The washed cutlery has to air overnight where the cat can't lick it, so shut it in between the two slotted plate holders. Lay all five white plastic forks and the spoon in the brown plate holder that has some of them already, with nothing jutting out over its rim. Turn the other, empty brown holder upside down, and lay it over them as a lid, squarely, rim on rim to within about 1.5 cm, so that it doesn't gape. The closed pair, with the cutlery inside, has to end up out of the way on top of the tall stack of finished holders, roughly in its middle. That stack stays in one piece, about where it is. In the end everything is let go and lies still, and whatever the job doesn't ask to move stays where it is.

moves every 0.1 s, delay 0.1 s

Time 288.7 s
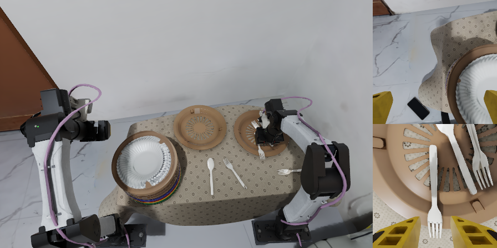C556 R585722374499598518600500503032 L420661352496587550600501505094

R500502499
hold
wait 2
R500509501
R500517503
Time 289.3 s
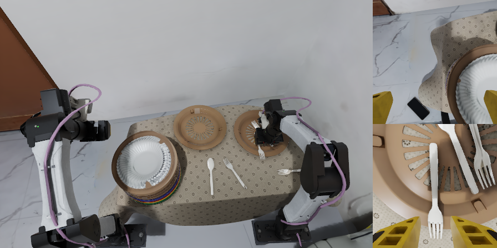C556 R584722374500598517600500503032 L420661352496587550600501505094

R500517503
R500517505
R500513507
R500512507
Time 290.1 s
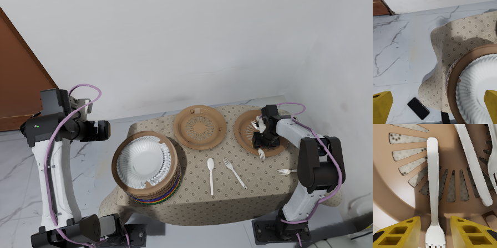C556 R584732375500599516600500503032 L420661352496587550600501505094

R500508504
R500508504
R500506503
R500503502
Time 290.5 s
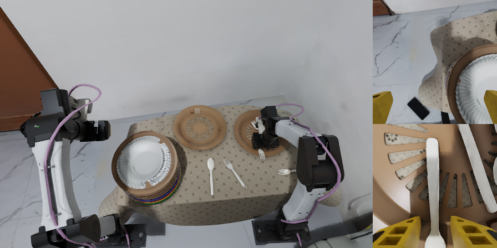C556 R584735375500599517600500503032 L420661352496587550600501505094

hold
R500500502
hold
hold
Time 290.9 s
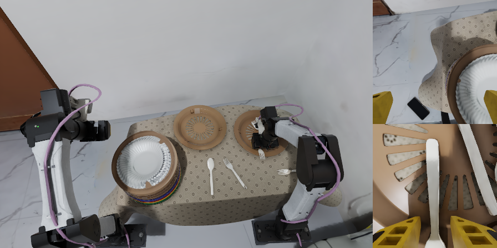C556 R584735376500599517600500503032 L420661352496587550600501505094

hold
hold
hold
R500500500499500500468
R500500500499500500468
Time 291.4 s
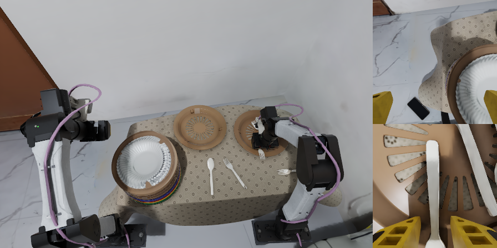C556 R584735376500598517600500503022 L420661352496587550600501505094

R500500500499500500488
R500499500499500500493
R500499500499500500493
R500499500499500500493
R500487499
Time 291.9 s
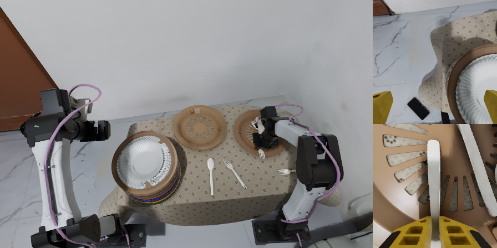C556 R584735376500599517600500503008 L420661352496587550600501505094

R500476498
R500464497
R500455497
R500460498503500500493
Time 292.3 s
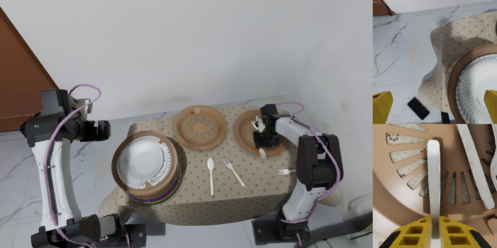C556 R584731375500599514600500503008 L420661352496587550600501505094

R500470498504500500493
R500483498
R500489498
R500489500
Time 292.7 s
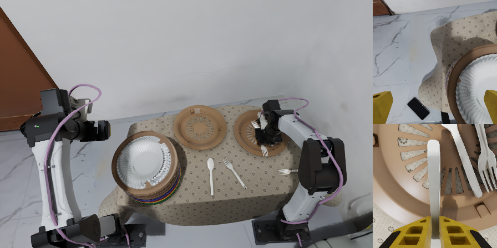C556 R584725374500599514600500503008 L420661352496587550600501505094

R500489501503500500493
R500490501503500500493
R500492502
R500496501
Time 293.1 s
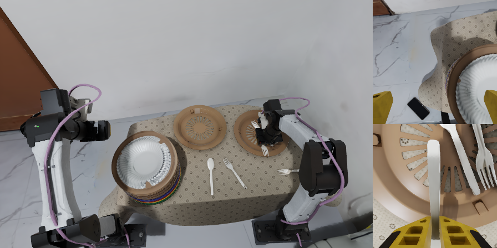C556 R584723374500599516600500503008 L420661352496587550600501505094

hold
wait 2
R500503510503492501493
R499505520505485501493
R499508528508479501493
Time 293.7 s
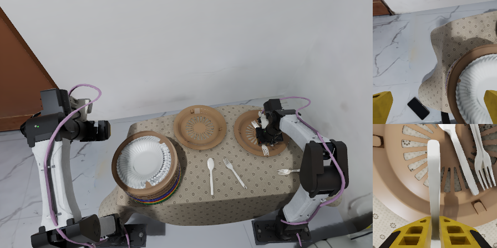C556 R584723375500599517600499505008 L420661352496587550600501505094

R498511534509475502493
R499515533508473502493
R499517532508472502493
R499519528507478502493
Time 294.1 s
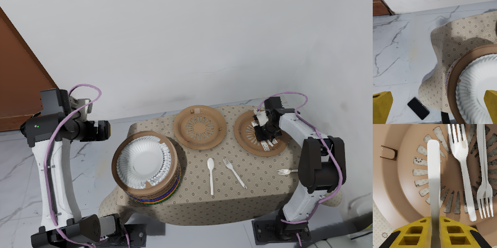C556 R584725382495597523596499527008 L420661352496587550600501505094

R497521524506484502493
R498521520504490502493
R498520516503494502493
R499518512502496502493
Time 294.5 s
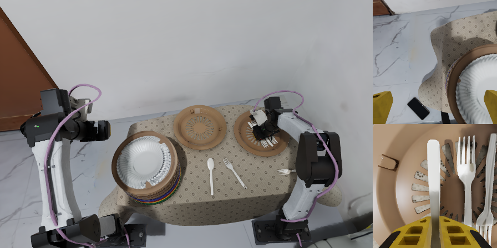C556 R583729387490596526592498540008 L420661352496587550600501505094

R499517510501497502493
R499517508501498503493
R499519506500498503493
R499520505
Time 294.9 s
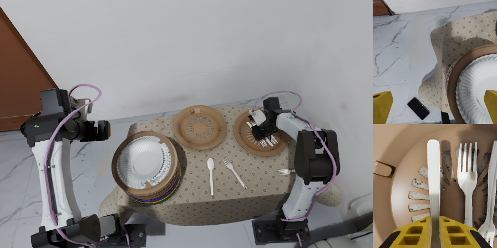C556 R582731389490596528591498542008 L420661352496587550600501505094

R500519503
R500518501
R500516500
R500515499
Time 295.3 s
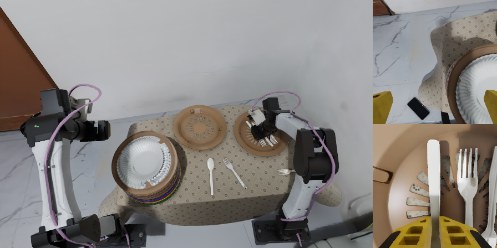C556 R582733391489595529591498542008 L420661352496587550600501505094

R500515498498499502493
R500515498498499502493
R500514497
R501509497
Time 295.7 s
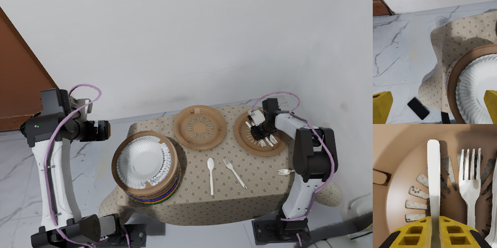C556 R582735391488595528591499542008 L420661352496587550600501505094

R500503499
hold
hold
hold
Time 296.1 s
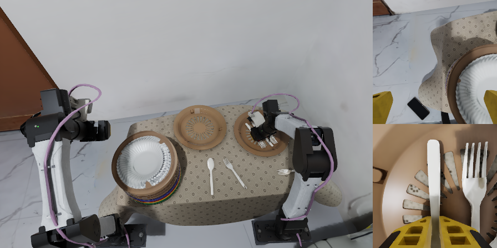C556 R582736390487595527590500543008 L420661352496587550600501505094

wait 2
R500500499500500500515
R500500499500500500515
R500500499500500500513
hold
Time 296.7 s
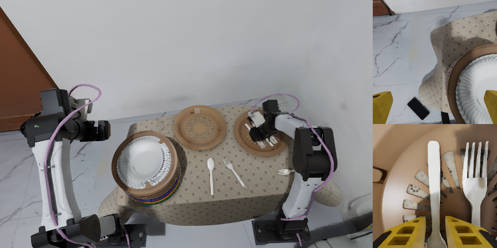C556 R582737390487595527590500543021 L420661352496587550600501505094

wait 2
R502481496
R504462492
R509459485498494497500
R513460483498488494500
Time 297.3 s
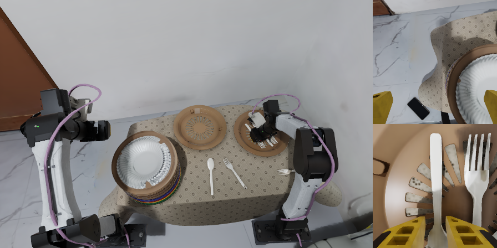C556 R583734388487596525590501543021 L420661352496587550600501505094

R517472479496482491500
R519486472494478489500
R521492468492476487500
R522492467493475486500
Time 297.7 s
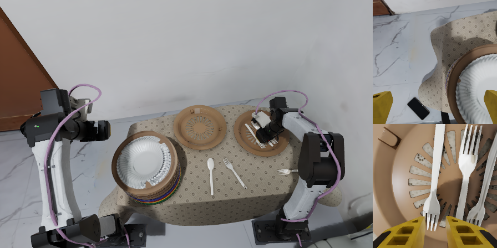C556 R587728383490597520582497557022 L420661352496587550600501505094

R522493465492475486505
R522494464492475486505
R523495464492475486505
R523495464492474486500
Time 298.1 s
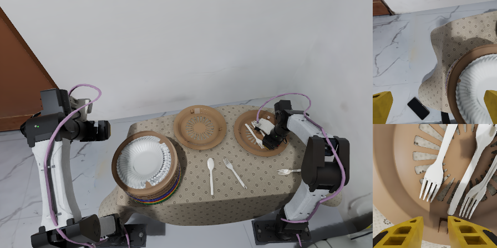C556 R593727376496599514568493573026 L420661352496587550600501505094

R524494465492474486500
R524494466492474486500
R524494466492474486500
R524495465491474486500
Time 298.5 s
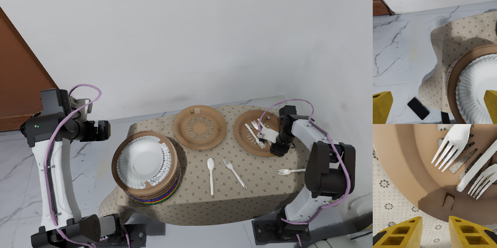C556 R600727366506599508545490589028 L420661352496587550600501505094

R524494466491474486500
R524494466491475486500
R518494475493481489500
R516495478493483490506
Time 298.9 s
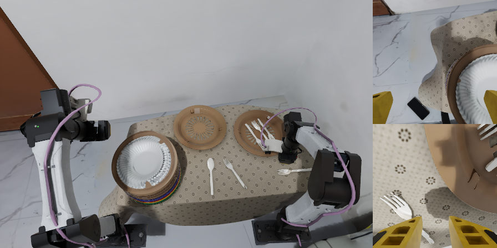C556 R607727357516599505522492597028 L420661352496587550600501505094

R516495480494484491506
R516496479494485491500
R513494484496488492500
R511494487497490493500
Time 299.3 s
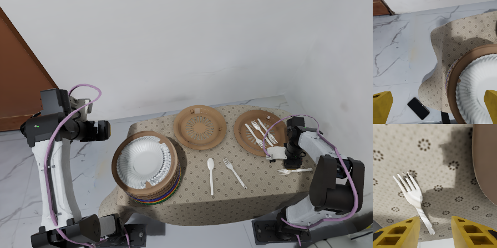C556 R610727351521598503507495600033 L420661352496587550600501505094

R510495489497491493500
R510495487496492494500
R510495488496492494500
R510495488497492494500
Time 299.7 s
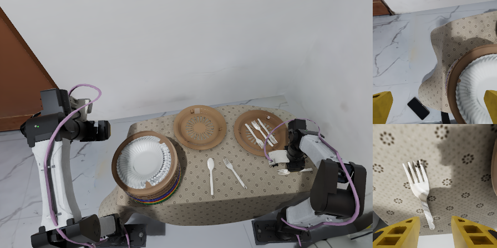C556 R612727349525597503498497600033 L420661352496587550600501505094

R510495487497492494500
R509495488497494494500
R507495492497496495500
R506496494498498496500
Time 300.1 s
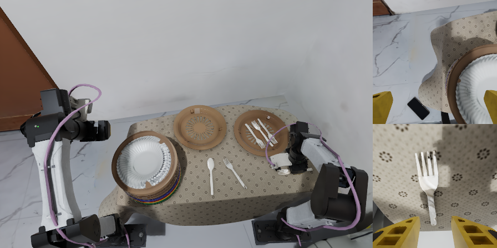C556 R614727347528596504491498600033 L420661352496587550600501505094

R505496494498499497500
R504496494498499497500
R504496494498500497500
R503496494498500498500
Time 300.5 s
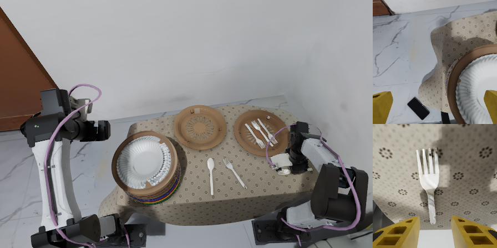C556 R615727347529596504490499599033 L420661352496587550600501505094

R502497494
R501498495
R501499496
R500500497
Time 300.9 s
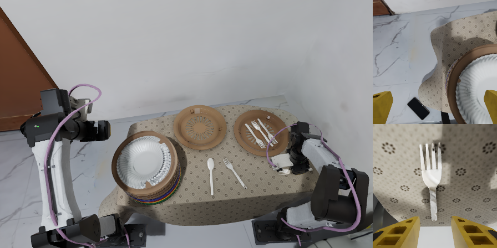C556 R616726346530595504490499599033 L420661352496587550600501505094

hold
hold
hold
hold
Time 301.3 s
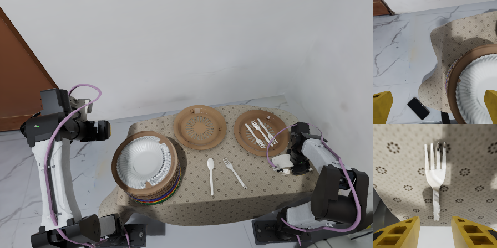C556 R616726345530595502490501599033 L420661352496587550600501505094

R502508501
R504516502
R504517502
R504519504
R503518505
R504518505
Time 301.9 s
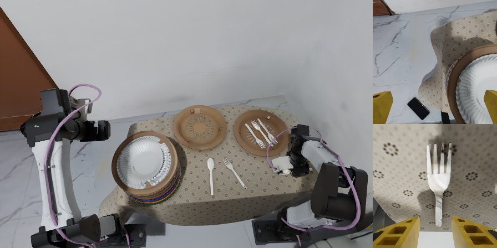C556 R617730345530595502490501599033 L420661352496587550600501505094

R503516505
R503515505
R502514505
R501513504
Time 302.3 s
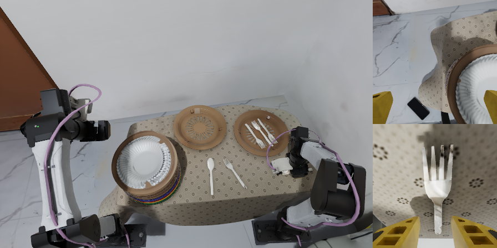C556 R618734345531595502490501599033 L420661352496587550600501505094

R501513504
R501513504
R501511503
R500509502
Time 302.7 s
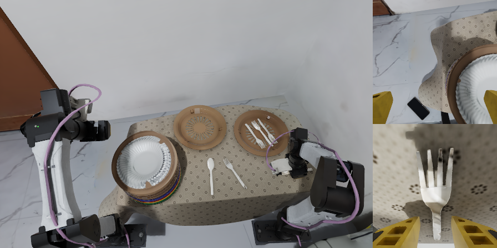C556 R618736345531595503490501599033 L420661352496587550600501505094

R500506502
R499506501
R499506501
R499506501
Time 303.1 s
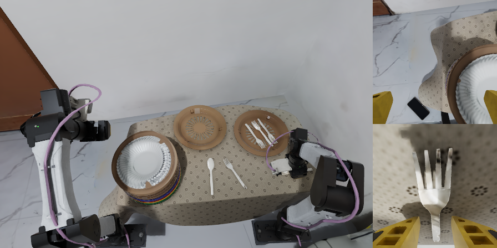C556 R618737346531595503490500599033 L420661352496587550600501505094

R499505501
R499503501
R499503500
R499503499
R499502499
R499502499
R499502499
R499502499
R500502499
R500502499
R499502499
R499502499499500500467
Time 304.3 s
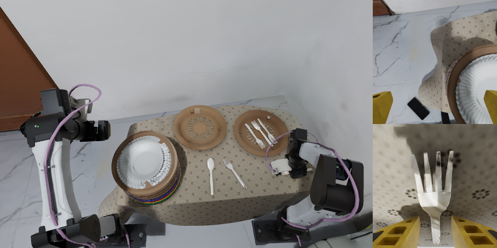C556 R618737346531595503490500599033 L420661352496587550600501505094

R499502499499500500467
R499502498499500500486
R498502498499500501493
R498502498499500501493
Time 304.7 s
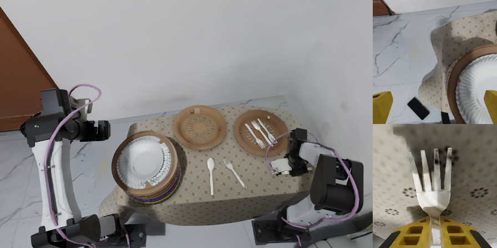C556 R619737346532595503490500599008 L420661352496587550600501505094

R498502498499500501493
R497490499
R495478498
R493466498
R493453501
R496458504504500499493
R496471502503500499493
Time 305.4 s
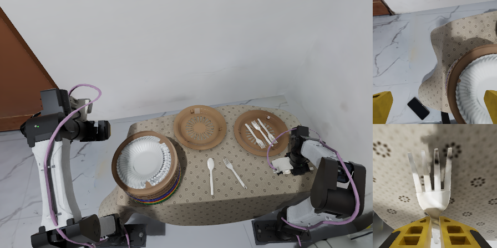C556 R618731345530595501490502599008 L420661352496587550600501505094

R497484498
R497488500
R498488503
R499488504503501499493
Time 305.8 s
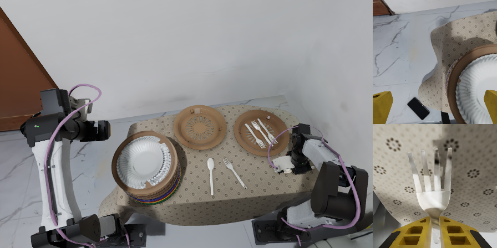C556 R617729344530595500489503599008 L420661352496587550600501505094

R500488505504501498493
R500490505503501498493
R500494503
R501498501
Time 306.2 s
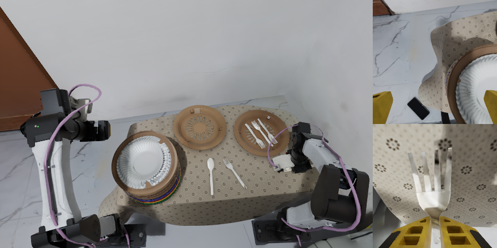C556 R616726345530595502490501599008 L420661352496587550600501505094

hold
hold
hold
R493501510502508499493
R485501520504515498493
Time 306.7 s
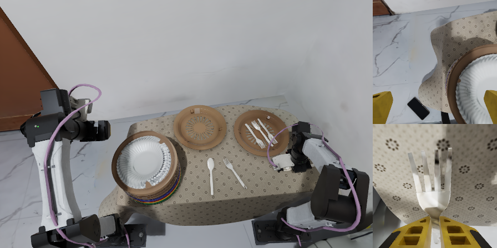C556 R616726346530595502490501599008 L420661352496587550600501505094

R477502528505521497493
R475503529505526497493
R476504526505529497493
R478503524505531497493
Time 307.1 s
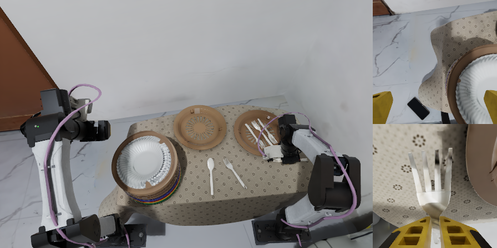C556 R608725355533594503506495600008 L420661352496587550600501505094

R478504523505531497493
R477504522505531496493
R477504522504531496493
R476504521504530496493
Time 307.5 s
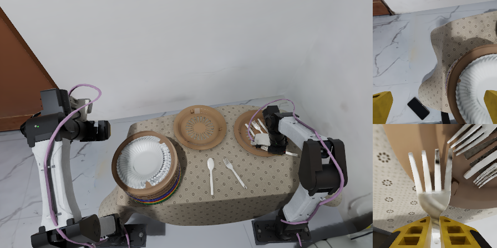C556 R600725365536593500532487594008 L420661352496587550600501505094

R477505521504530496493
R478505520503530496493
R477505519503530496493
R477505519503530496493
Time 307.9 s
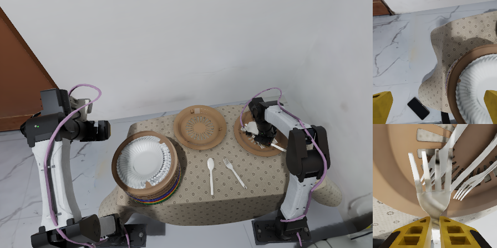C556 R591725376538593497556480581008 L420661352496587550600501505094

R477506517502530496493
R477506517502529496493
R479509514501529496493
R481510510500529496493
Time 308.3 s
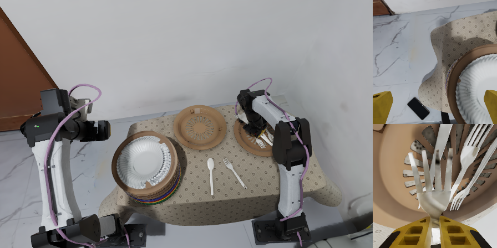C556 R583724386539592494574472561008 L420661352496587550600501505094

R485516504499523497493
R490520499497517498493
R493521495496511499493
R496521495496507499493
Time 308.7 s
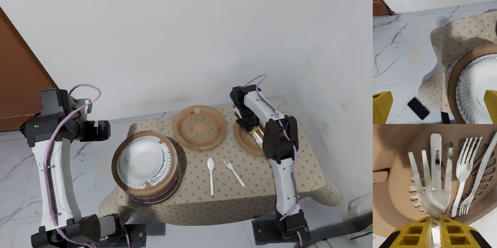C556 R578727390540591489584468543008 L420661352496587550600501505094

R498520495496504500493
R499519495496502500493
R499521495496501500493
R500523495496501500493
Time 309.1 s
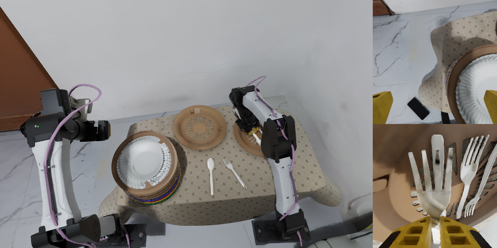C556 R578729390540591487586468540008 L420661352496587550600501505094

R501525495496501500493
R501525495496500500493
R501522495497500500493
R501519496497500500493
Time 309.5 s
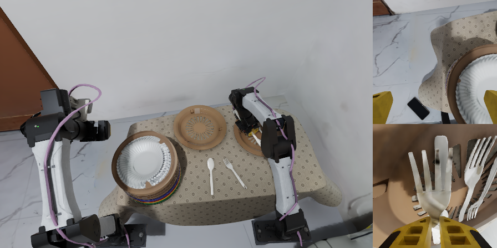C556 R578731390540591487586468540008 L420661352496587550600501505094

R501516496497500500493
R500514497
R501513497497500500493
R501513496497500500493
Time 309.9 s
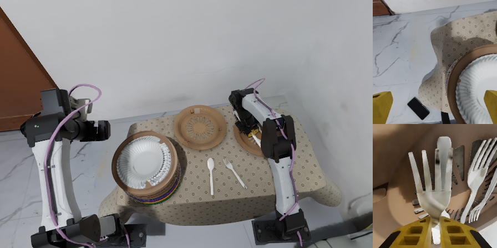C556 R578732390540591487586468540008 L420661352496587550600501505094

R501513496497500500493
R500511496497500500493
R500506498
hold
